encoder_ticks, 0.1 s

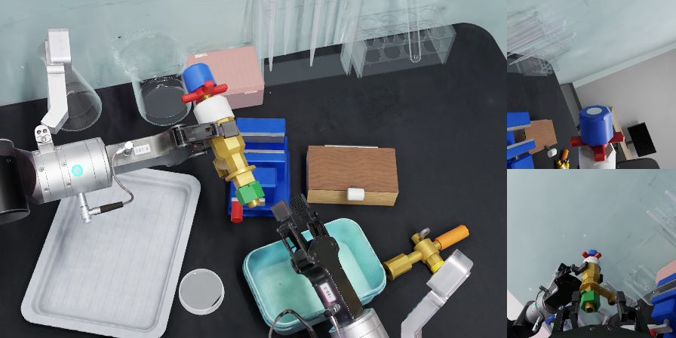R joints -10 10 -27 -92 59 -28 21, 439 -40 194, 87 34 35, 48 -50 -72, 47. L joints -79 36 106 -61 -129 32 -46, 536 31 226, 21 -97 -15, -33 -21 92, 35. Camera 98 59 852, 52 -8 -85, -15 -99 0
1935,2167,1743,998,2716,1730,2285,47,1147,2459,3254,1351,577,2407,1522,35

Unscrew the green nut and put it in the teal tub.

1935,2152,1735,1008,2727,1724,2301,45,1157,2450,3245,1361,568,2397,1505,21
